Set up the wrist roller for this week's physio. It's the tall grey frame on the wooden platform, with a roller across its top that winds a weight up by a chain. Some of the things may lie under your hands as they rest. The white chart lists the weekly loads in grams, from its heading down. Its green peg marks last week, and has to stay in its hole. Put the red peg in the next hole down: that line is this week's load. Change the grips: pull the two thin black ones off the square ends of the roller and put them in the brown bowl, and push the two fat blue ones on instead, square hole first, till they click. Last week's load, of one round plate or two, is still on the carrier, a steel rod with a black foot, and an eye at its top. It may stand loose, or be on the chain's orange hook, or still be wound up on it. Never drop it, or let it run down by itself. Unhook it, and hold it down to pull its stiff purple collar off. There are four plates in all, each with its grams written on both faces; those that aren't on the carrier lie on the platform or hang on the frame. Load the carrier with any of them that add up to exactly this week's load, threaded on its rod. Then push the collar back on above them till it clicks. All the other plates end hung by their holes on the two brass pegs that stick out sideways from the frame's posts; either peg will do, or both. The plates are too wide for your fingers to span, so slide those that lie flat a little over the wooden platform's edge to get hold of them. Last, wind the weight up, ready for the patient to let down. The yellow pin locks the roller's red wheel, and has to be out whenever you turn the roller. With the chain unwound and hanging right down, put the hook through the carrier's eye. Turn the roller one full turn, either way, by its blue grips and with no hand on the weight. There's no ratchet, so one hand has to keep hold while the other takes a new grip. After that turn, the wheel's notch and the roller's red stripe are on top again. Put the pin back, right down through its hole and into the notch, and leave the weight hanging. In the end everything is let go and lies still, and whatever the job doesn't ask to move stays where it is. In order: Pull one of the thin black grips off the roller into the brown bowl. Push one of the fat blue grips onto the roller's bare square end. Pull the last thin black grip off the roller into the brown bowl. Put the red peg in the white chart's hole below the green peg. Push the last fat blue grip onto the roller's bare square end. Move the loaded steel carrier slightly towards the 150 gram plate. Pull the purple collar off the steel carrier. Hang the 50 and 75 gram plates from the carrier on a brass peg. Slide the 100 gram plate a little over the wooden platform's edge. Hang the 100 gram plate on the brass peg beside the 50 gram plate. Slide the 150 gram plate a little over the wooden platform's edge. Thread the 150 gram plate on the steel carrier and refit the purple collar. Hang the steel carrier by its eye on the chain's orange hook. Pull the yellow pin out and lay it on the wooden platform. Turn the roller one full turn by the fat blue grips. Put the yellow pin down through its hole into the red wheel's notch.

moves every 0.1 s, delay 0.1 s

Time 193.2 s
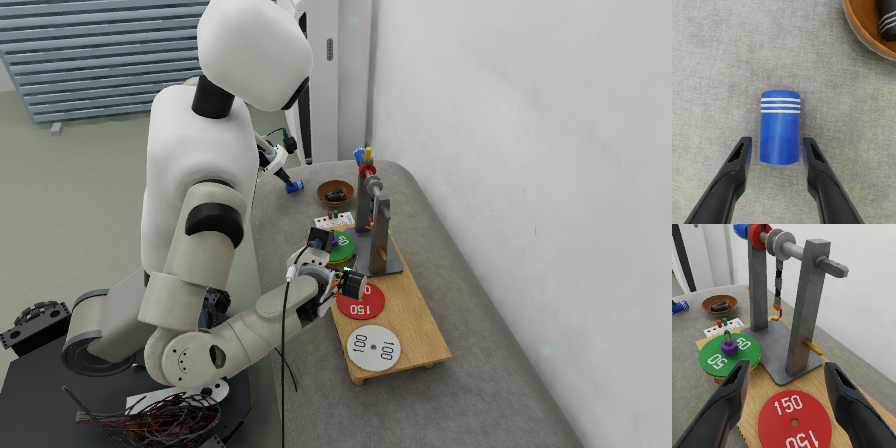C541 R501642396540520590592498460046e446635337 L467696524554582520534500406039e424628500

hold
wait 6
L501501502e502502499
L504505505502499498500e506508496
L507510505502499495500e513514492
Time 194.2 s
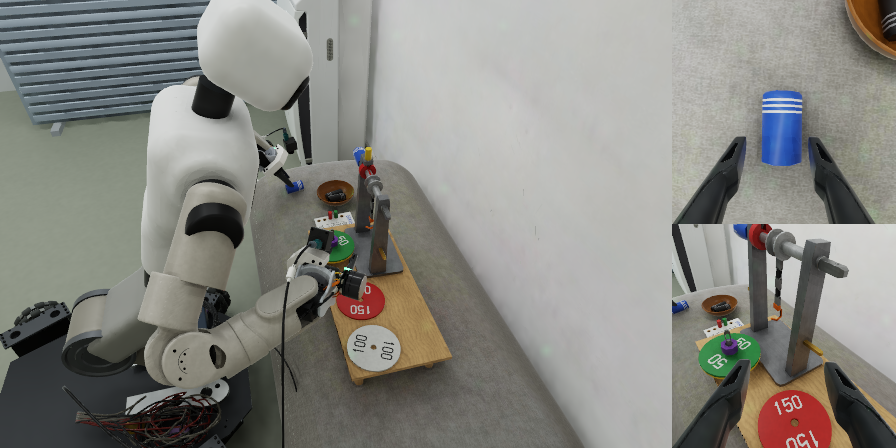C541 R501642396540520590592498460046e446635337 L468697526555581521535501406039e426630499

L509513503501500495500e518517490
L510513500501501496500e520516489
L510510497500501497500e519512490
L507507496e512507493
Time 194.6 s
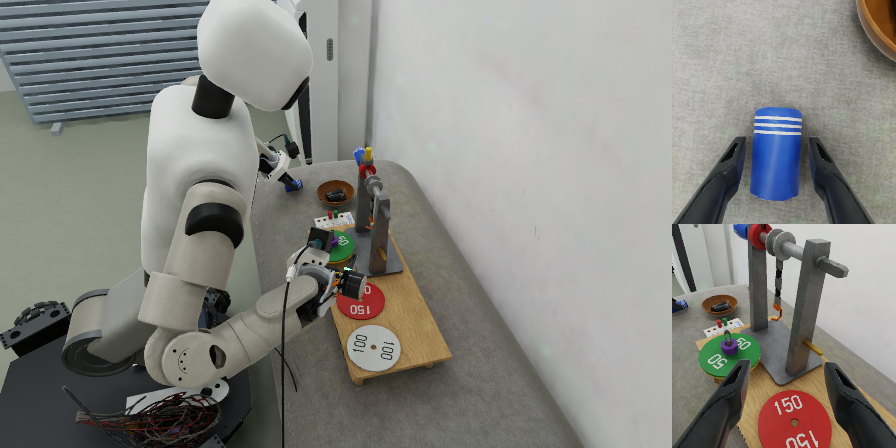C541 R501642396540520590592498460046e446635337 L472702526560577522534500406039e431635495

L503503498e505503497
hold
hold
hold
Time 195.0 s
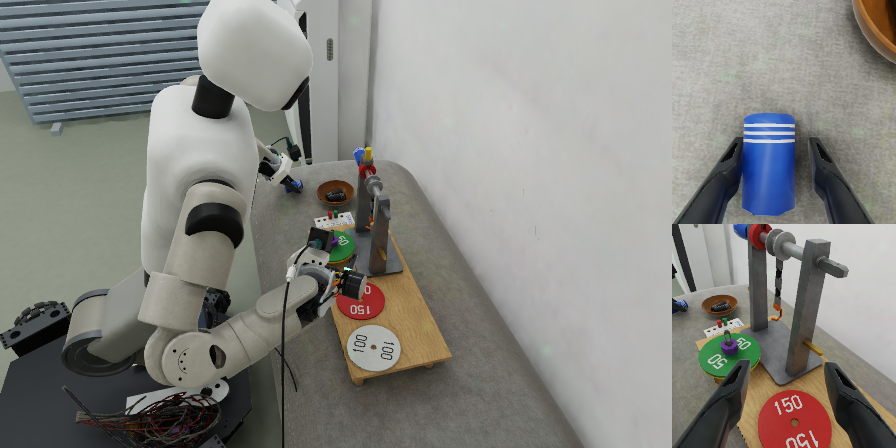C541 R501642396540520590592498460046e446635337 L472703526560577522534500406039e434637494

hold
L501500500500501500461
L500500500500501500461
L500500499500500500473
L500500499500500500473
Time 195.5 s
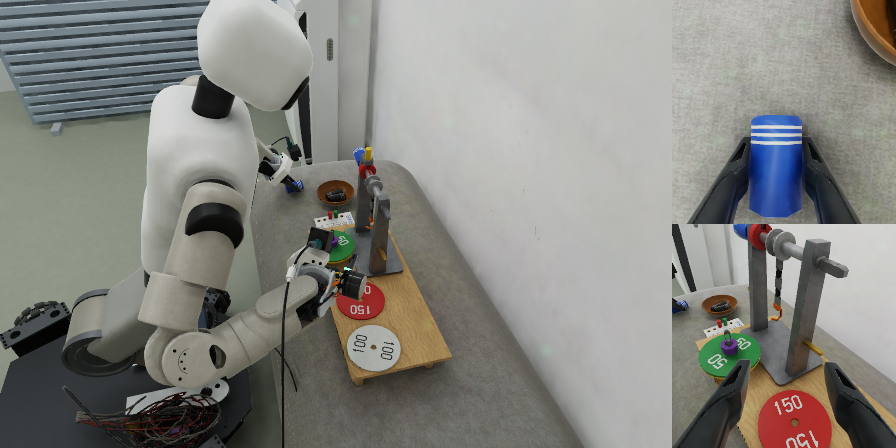C541 R501642396540520590592498460046e446635337 L473703525560577521533500406028e434637494

L499500500500500500473
hold
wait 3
L499498501e498498502
L499493503e492494505
